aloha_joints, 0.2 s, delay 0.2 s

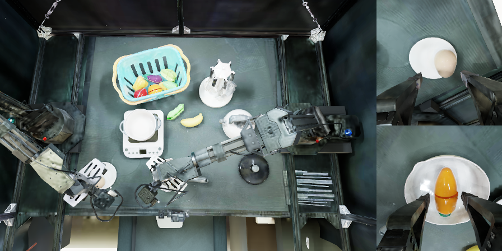R joints 18 42 -24 0 71 -29, -171 34 24, -1 0 -100, 66 75 -1, 49. L joints -48 -5 40 0 55 -14, -192 292 69, 2 2 -100, -82 57 0, 60. Camera -197 -25 908, 23 -1 -97, 0 -100 1
[-0.832, -0.089, 0.702, 0.000, 0.964, -0.239, 1.00, 0.322, 0.737, -0.425, 0.004, 1.235, -0.514, 0.81]

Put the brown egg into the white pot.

[-0.863, -0.043, 0.721, -0.001, 0.890, -0.320, 1.00, 0.324, 0.700, -0.471, 0.000, 1.322, -0.503, 0.81]
